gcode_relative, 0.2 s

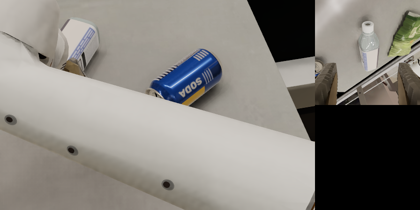R 628 68 141, 58 -3 -81, 52 78 35, 100. Camera 158 -2 666, 59 -10 -80, -17 -99 0

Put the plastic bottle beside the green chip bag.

M2
